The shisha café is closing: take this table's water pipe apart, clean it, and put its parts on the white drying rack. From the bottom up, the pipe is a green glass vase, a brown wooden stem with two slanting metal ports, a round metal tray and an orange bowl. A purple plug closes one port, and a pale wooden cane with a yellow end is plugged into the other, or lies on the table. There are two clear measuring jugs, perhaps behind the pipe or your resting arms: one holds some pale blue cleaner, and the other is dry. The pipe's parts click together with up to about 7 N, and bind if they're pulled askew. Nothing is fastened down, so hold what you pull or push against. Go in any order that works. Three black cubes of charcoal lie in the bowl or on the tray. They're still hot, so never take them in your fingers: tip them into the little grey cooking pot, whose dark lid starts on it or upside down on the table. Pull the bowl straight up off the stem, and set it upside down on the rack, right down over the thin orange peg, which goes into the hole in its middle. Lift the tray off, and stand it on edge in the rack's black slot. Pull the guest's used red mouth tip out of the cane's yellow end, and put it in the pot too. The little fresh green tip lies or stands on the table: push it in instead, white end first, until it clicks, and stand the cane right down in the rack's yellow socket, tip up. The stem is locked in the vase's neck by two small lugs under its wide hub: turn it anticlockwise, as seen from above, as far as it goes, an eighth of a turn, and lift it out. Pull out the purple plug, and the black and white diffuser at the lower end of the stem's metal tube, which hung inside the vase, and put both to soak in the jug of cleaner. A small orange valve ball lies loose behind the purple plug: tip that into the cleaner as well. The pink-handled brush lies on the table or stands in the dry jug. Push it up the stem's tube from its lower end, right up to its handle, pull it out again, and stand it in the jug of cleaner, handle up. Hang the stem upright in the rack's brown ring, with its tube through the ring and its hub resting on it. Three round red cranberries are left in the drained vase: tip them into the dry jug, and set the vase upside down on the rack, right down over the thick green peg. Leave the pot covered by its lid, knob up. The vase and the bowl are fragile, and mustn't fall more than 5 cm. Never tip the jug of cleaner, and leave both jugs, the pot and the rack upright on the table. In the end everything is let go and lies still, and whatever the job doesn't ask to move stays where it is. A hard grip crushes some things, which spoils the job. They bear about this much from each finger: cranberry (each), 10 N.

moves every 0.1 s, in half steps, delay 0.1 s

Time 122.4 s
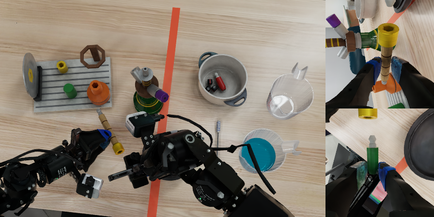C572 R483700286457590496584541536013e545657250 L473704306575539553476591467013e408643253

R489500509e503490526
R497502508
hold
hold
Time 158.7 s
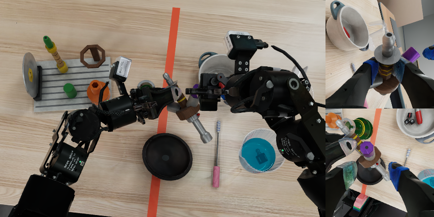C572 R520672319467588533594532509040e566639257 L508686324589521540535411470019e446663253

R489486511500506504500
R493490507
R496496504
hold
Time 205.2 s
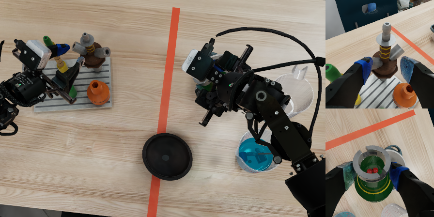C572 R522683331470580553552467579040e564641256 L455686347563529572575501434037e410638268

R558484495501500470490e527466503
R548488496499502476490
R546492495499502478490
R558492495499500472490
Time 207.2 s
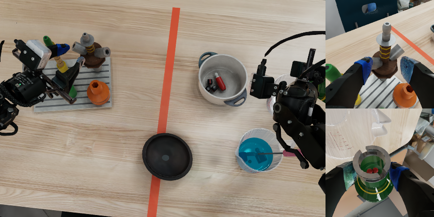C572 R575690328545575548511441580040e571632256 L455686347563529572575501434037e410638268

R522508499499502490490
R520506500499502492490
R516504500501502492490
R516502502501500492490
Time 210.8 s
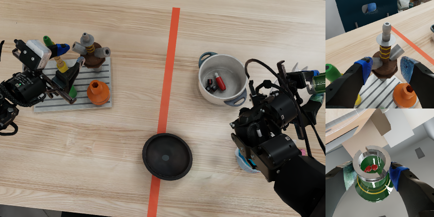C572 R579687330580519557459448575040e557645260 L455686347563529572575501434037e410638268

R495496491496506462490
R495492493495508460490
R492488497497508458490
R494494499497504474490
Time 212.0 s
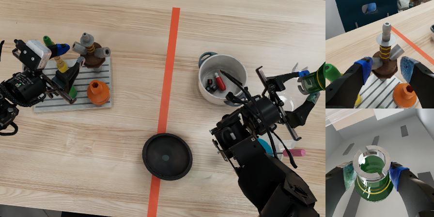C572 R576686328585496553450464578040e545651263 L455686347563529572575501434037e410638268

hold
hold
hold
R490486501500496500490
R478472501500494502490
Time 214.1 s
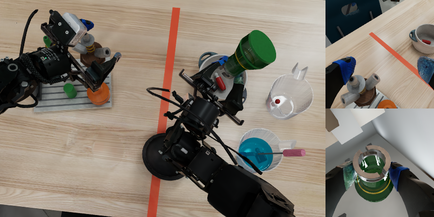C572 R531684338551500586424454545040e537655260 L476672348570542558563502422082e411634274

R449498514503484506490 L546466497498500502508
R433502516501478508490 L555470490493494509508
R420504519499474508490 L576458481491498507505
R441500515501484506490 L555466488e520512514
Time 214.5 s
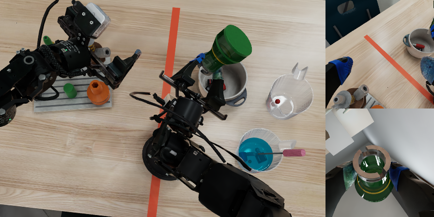C572 R520685341539502592420450535040e534655261 L485667346566549557565501424090e414634277

R477496507502494502490 L551474488499498506500e526516515
R496498502 L558484483495492511500
R494496503 L581482472493494511500
R494496503 L554482484499498506500
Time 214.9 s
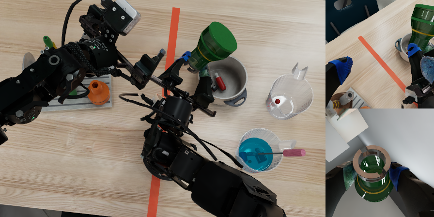C572 R517685342537502593420450533040e532655262 L496664343559555559569502428090e420636281

R494496503 L553488490503504508500
R496498502 L560502493504502516500
L575500487506504515500
L549498492505504509500
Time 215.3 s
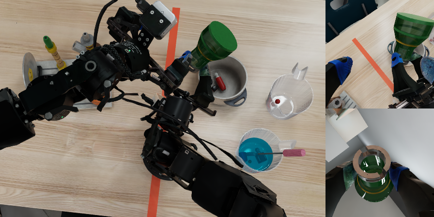C572 R518685342537501593420450532040e532655262 L508663341556558559568509427090e429637287

L538500498503504510500
L534504500505504511500
L540500495505506509500e541512505
L528504499505504507500e534516500
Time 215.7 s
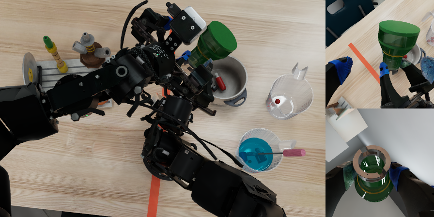C572 R517685342537501593420450532040e532655262 L515663340553560560564517426090e436637290

L526502497502502504500
L520506496
L518502498500502504500
L514504500503502506500
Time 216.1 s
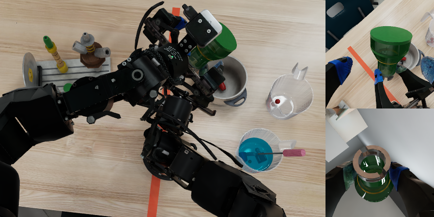C572 R517685342537501593420450532040e532655262 L519664340553561559563518425090e441638290

L516502500503502506500
L516500500e522510497
L510498501e516510496
L506500499
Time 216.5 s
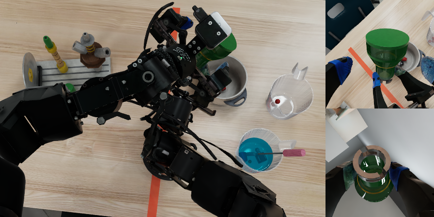C572 R517684342537501593420450532040e532655262 L521664340551561560562521425090e444639290

hold
hold
hold
L513516507502504502500
L522532516
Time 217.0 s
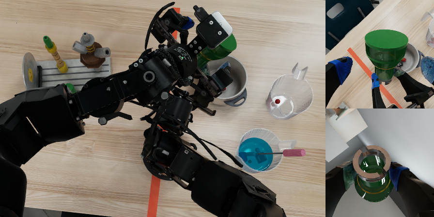C572 R517684342537501593420450532040e532655262 L522665340551562560562522424090e446639290

L523532524
L521528524
L517520522
L514516518
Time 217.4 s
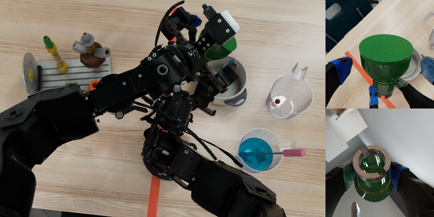C572 R517684342537501593420450532040e532655262 L526671345551562559562522424090e450640290

L509508509502502502465
L504500504502502502465
L504496502504502500477
L504496502502502500486
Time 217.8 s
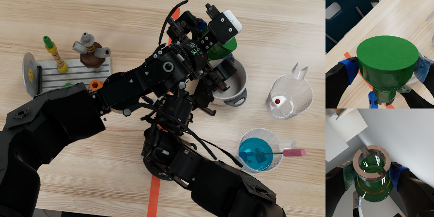C572 R517684342537501593420450532040e532655262 L527672346551562560561522424070e452640290

L504496502502502500486
L504496502502502500486
R500500500498500500522 L504494500
R500500500498500500522 L502496500
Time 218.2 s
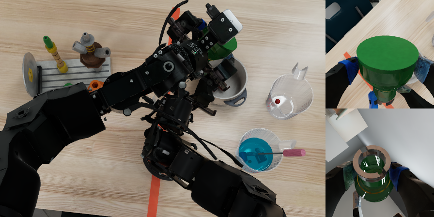C572 R517684342536501593420449532045e532655262 L527673346551562559561522424070e452640290

R502502498498500500515 L500496502
R504508498 L500496504
R502506498 L500494504
R502504498 L500496502
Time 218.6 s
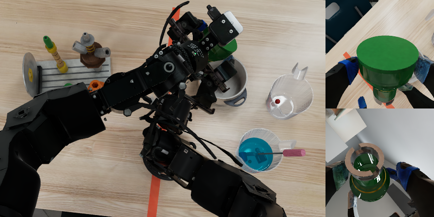C572 R516683342536500593420449531060e532655263 L527673346551563559560523424070e452640290

hold
R496504480
R494506462
R485508443
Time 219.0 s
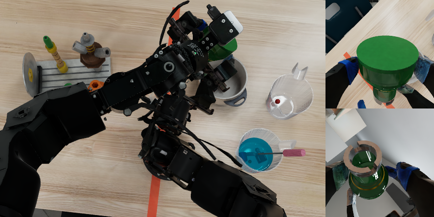C572 R515683340536500593420448531060e533655261 L527673346551562559560523424070e452640290

R478504434
R481500460 L500476498501488490490
R494502487 L499452494504478481490
L489438491503472477490
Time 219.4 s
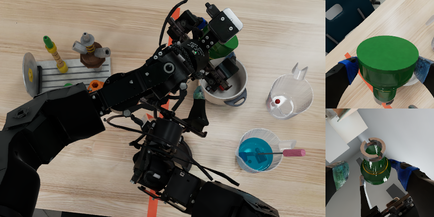C572 R512685331536502593420448532060e534658256 L527667346550558564568520429070e451640290

R504498502 L477438489501472478490
R504498502 L479462494502482486490e490518487
L463476496499488492490e482520484
L441486497493484493490
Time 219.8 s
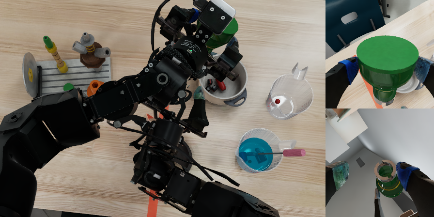C572 R512685331536502593420449532060e534658256 L523657345547551572579513440070e448642288

L430478502495482491490
L452482504499488494490
L452488502498490496490e478518480
L439492499496490496490e473522475
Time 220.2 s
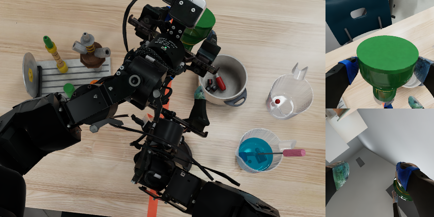C572 R512685331536502593420449532060e534658256 L512653345542550576584509447070e442644286

L424490503493486495490
L446496502496490498490
R504498500499502510500 L448494502498492498490
R508496497496502521500 L436496501498492496490e471516473
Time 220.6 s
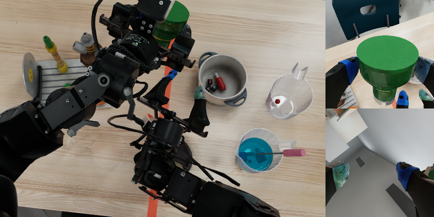C572 R513684331536502593420448531060e535658256 L500651346539550577588505453070e436646282

R508496497495500527500 L420496505498488498490e468516465
R506500497496500521500 L446502502496492498490
R504498498498500518500 L447508498498492498490
R506500495497498525500 L437510497502490496490
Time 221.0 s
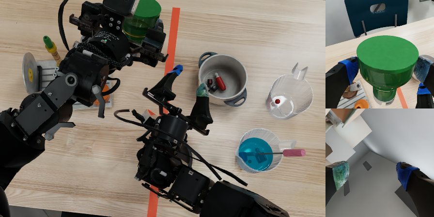C572 R514682331535507593428438532060e538657255 L488649347535550579591502458070e430648277

R507498495497498527500 L421514499504488498490
R506500495496500519500 L447514496500492498490e480514464
R501500494496500519500 L451522494504492498490e483518454
R503500494495498525500 L445528490509490495490
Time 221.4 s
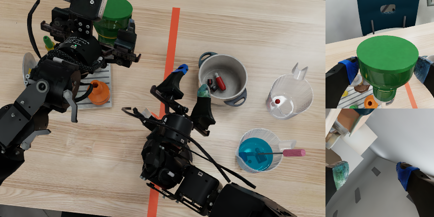C572 R515681331533513593437429532060e542657253 L476650347531545584594501465070e423649269

R507498495497498527500 L428542488507488495490
R506498497498500518500e508502483 L452534487502492498490
R504500496496500519500e506504483 L456542487506492499490
R503498494497498523500 L456546487518492496490
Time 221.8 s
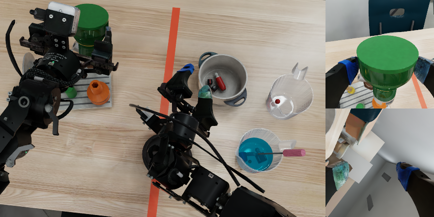C572 R517681330530520593448421533060e545657251 L466654346526536589596500472070e419651259

R506494495497498525500 L443570480514488496490
R504498496496500519500 L458562483504492500490
R504498496498500520495 L466560482508492499490
R506498495497498527495 L466556484522492495490
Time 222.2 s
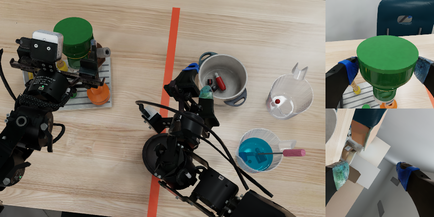C572 R518679330526525593459415534058e548656249 L457663344521524595597501478070e418653248

R507496495497498527500 L461572478518492496490
R507492495497500530500 L461584474512492497490
R507494493496498535500 L459576477518490496490
R506494495497498527500 L470558481512492499490
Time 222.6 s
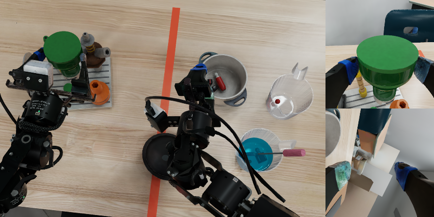C572 R520678329519531593477409536056e551655246 L450675341516507598599501484070e421655242

R507492495497498529500 L474558483506494499490
R507492493494498537500 L474552487512496497490
R513490492496500539500 L483554490508496497490
R509488495496498539500 L494550497
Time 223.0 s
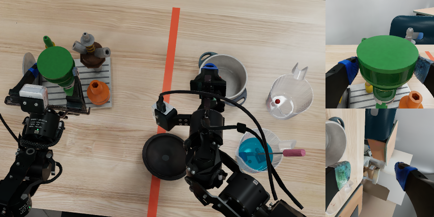C572 R522676328511537592498407538056e556653242 L444685338512501599599501488070e425657241

R509490493496498539495 L506524501
R513486494497500541495 L506510501
R511490493497498541500 L504500500
R511486495496498539500 L504502498
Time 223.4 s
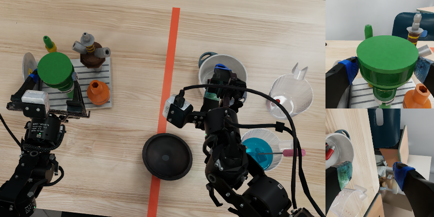C572 R524674327498541591523412541051e560651238 L444688338511500599599501489070e427658242

R511488493496498539500 L504502498
R513486494498500538500 L504502498
R515490494496500539500
R515490494494500539500
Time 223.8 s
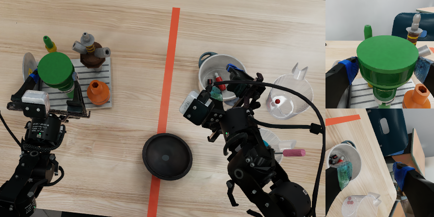C572 R527671326485542590546423544051e564648234 L444688338512500599599500488070e427658242

R515490494494500539500e505492477
R513492494496498537500e503494477
R513494494496498537500
R515494494494500537500
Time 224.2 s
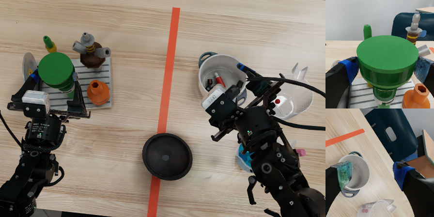C572 R529668325473538588565439546051e566646230 L445688338512500599599500488070e427658242

R515492494494500539500
R515490494494498539500
R517492494494500539500
R517492494496500539500
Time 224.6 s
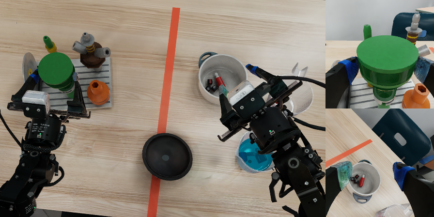C572 R532665324462532587578461549051e567644228 L445688338512500599599500488070e427658242

R515492492496500539500
R517492494494500537500
R515492494494500539500
R516490496497500541500
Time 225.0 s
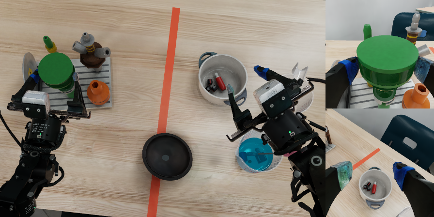C572 R535663323453522585585485551051e567644226 L445688338512500599599500488070e427658242

R516492496496500539500
R516492496496500535500
R512496497497500525500
R510494497498502520500
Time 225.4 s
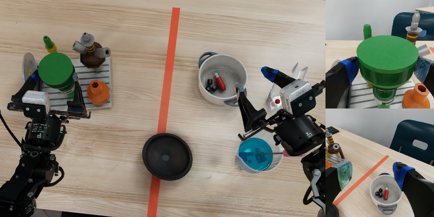C572 R538661322448514584585505552051e567644226 L445688338512500599599500488070e427658242

R510490499499502524500
R510488499499500526500e511488505
R508494501498500518500e515484506
R502502500499500506500
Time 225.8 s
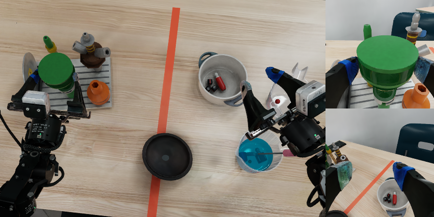C572 R539660322447507584584519551051e568643226 L445688338512500599599500488070e427658242

hold
hold
hold
hold
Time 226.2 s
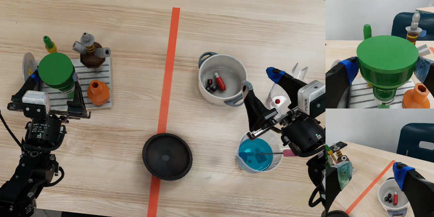C572 R539659322447506585584519551051e568642226 L445688338512500599599500488070e427658242

L502506500498500500490
L502512500496500500490
L502514500494500501490
L502512502
L500510504
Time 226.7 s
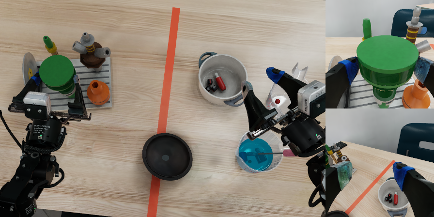C572 R539659322447506585584519551051e568642226 L445691337512503599599501488070e427659243

L501508506
L501508506
L500510504
L500512504
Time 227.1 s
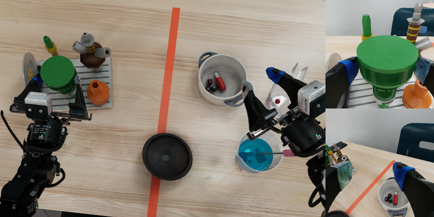C572 R539659322447506585584519551051e568642226 L445692338512503599599500488070e428659244

L500512504
L500506504
L500502504
hold
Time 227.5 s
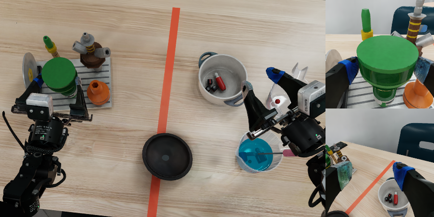C572 R539659322447506585584519551051e568642226 L445694338512503599599500488070e429659245

hold
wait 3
L500510502
L502520500
L502524500
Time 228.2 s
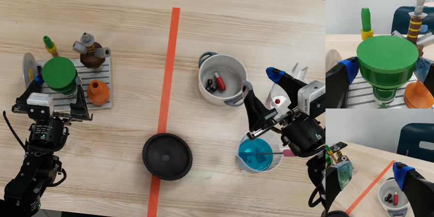C572 R539659322447506585584519551051e568642226 L445696338512503599599500488070e430660246

L500526500
L500522502
L500520502
L500510502500500500522
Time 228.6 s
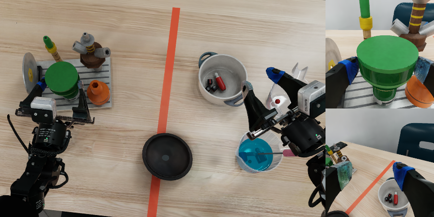C572 R539659322447506585584519551051e568642226 L445701338512503599599500488070e433661248

L500502502500500500522
L500502500500502500516
L500506498
L500506498
